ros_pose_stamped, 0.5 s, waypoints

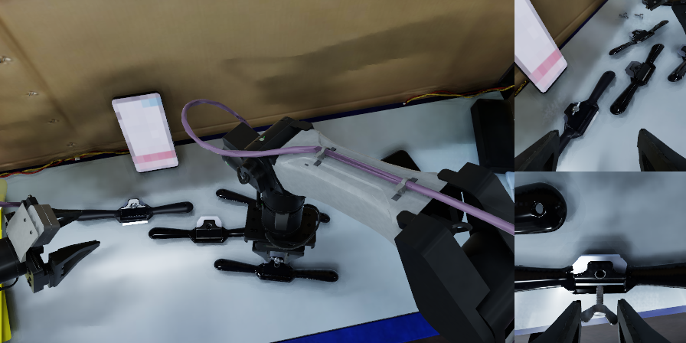R 269 -13 52, -32 9 -94, -29 -96 1, 24. L 349 272 111, 36 -83 -44, -91 -40 1, 53. Camera 112 50 739, 41 -8 -91, -19 -98 0
right_pose: {position: {x: 0.2686, y: -0.0134, z: 0.0525}, orientation: {x: -0.975, y: 0.146, z: 0.167, w: 0.019}}
right_gripper: {position: 0.0236}
left_pose: {position: {x: 0.3490, y: 0.2725, z: 0.1112}, orientation: {x: 0.711, y: -0.461, z: 0.443, w: 0.293}}
left_gripper: {position: 0.0533}

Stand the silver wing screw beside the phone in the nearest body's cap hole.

right_pose: {position: {x: 0.2670, y: -0.0133, z: 0.0446}, orientation: {x: -0.975, y: 0.148, z: 0.167, w: 0.019}}
right_gripper: {position: 0.0191}
left_pose: {position: {x: 0.3492, y: 0.2725, z: 0.1114}, orientation: {x: 0.711, y: -0.461, z: 0.442, w: 0.294}}
left_gripper: {position: 0.0523}
